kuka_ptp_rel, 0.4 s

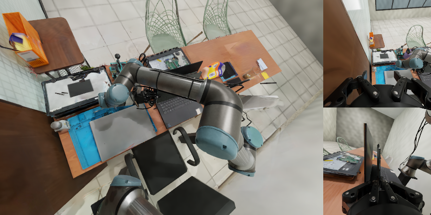R joints 131 -34 55 -43 -128 -33, 447 -60 101, -16 -94 -30, -95 7 31, 6. L joints -47 -51 -108 -85 66 -136, 380 429 462, 56 -3 -83, -9 -100 -3, 88. Camera 268 168 716, 16 -32 -93, -44 -87 22

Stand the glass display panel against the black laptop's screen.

R: PTP_REL {A1 -0.16, A2 0.60, A3 -0.97, A4 0.78, A5 0.30, A6 -0.38}
R: GRIP(0.4)
